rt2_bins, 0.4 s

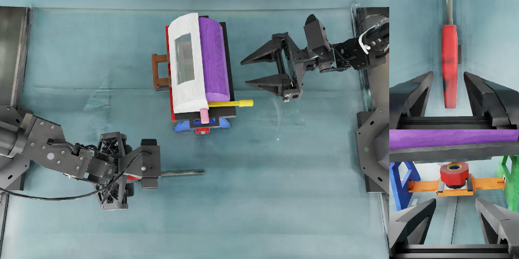R 169 -121 80, -12 98 -14, 99 11 -8, 46. L -57 143 31, 2 -25 -97, -100 -8 0, 35. Camera -155 2 783, 26 0 -97, 1 -100 0

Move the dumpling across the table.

0 121 115 126 114 132 74 79 127 133 143 128 128 128 109
